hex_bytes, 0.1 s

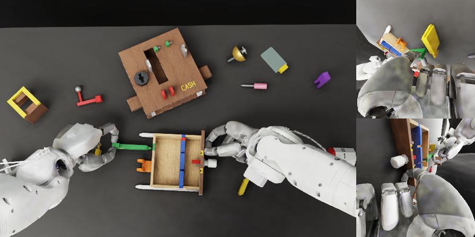R 67 1002 158, -76 58 -29, -31 -72 -62, 0, tips -42 -88 187, -40 -93 186, -23 -75 100, -5 -78 94, 15 -85 83. L -156 992 165, 51 86 2, -3 0 100, 8, tips -37 89 190, -37 103 190, -17 77 102, 2 78 96, 21 80 84. Camera 1026, 0 97 23, 100 0 0

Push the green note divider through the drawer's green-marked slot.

805801803800800800FFF8008008008008008008008008008008008008008008008008008007F98037FEFFF800800800800800800800800800800800800800800800
